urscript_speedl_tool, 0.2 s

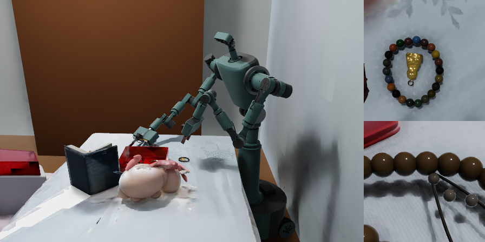R -283 812 1758, -58 46 -67, -76 0 65, 70. L 21 715 1654, -36 91 20, 46 -1 89, 48. Camera 837, 0 34 94, 100 0 0

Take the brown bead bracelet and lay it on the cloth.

speedl(in_tool([0.073, -0.073, -0.154, 0.22, -0.03, -0.12]), a=5) # right
rq_move(169) # right
speedl(in_tool([0.161, 0.048, -0.040, -0.11, 0.24, 0.25]), a=5) # left
rq_move(113) # left
